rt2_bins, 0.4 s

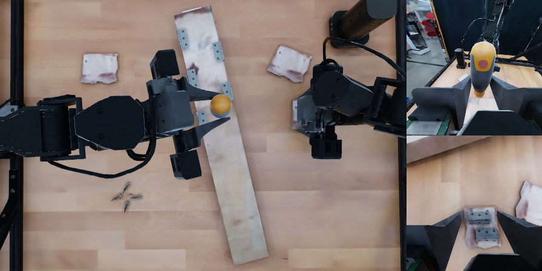R 61 -202 25, 2 42 -91, 100 -3 1, 63. L 54 -10 233, 20 -92 -34, -98 -21 1, 32. Camera 2 14 750, 2 0 -100, -1 -100 0

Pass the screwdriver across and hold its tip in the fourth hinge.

0 128 131 153 133 128 130 51 128 128 128 128 128 128 196
